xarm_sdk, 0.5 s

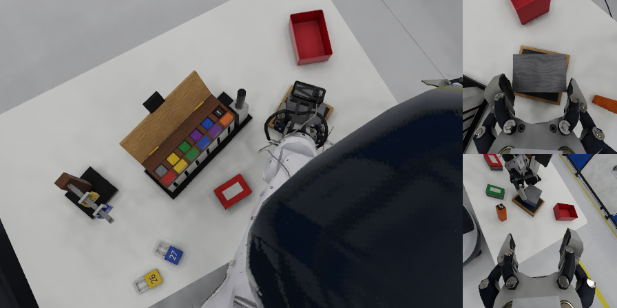R 271 -412 171, 63 65 -43, 78 -50 37, 86. L 402 -221 57, 45 -54 -71, -77 -64 0, 97. Camera 260 71 1023, 16 -10 -98, -54 -84 0
right.set_servo_cartesian([271.2, -411.8, 171.4, 139.2, -55.1, 92.5])
right.set_gripper_position(684)
left.set_servo_cartesian([401.7, -220.6, 57.3, -179.8, -44.8, -50.6])
left.set_gripper_position(775)

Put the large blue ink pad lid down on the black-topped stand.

right.set_servo_cartesian([271.3, -412.7, 171.5, 139.0, -55.0, 92.6])
right.set_gripper_position(686)
left.set_servo_cartesian([400.6, -221.4, 57.3, -180.2, -44.7, -50.3])
left.set_gripper_position(447)
